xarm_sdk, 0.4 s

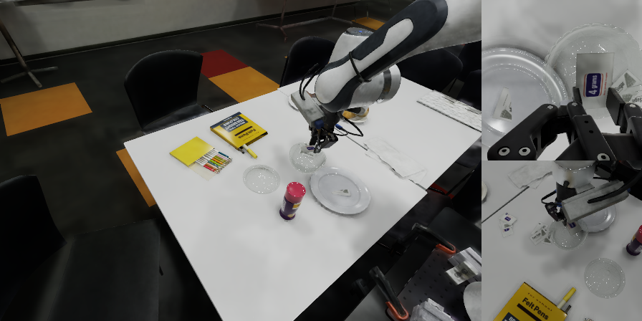R 551 -42 100, 0 -1 -100, 91 -41 1, 33. Camera 249 528 618, 53 -45 -72, -59 -80 7
arm.set_servo_cartesian([551.2, -41.7, 100.0, 179.6, 0.2, 65.5])
arm.set_gripper_position(312)

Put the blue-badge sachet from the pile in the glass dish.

arm.set_servo_cartesian([552.7, -41.5, 97.9, 179.8, 0.2, 65.7])
arm.set_gripper_position(2)
